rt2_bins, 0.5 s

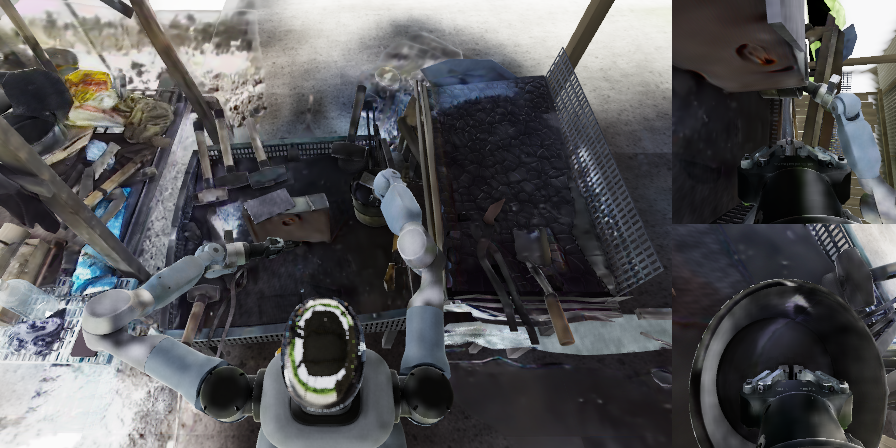R 831 -171 581, 49 6 -87, 80 -43 42, 8. L 527 119 700, 34 -91 -25, 5 -25 97, 12. Camera -143 -20 1816, 56 0 -83, 1 -100 0

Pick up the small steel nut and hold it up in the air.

0 129 129 113 128 128 128 255 128 128 128 128 128 128 255
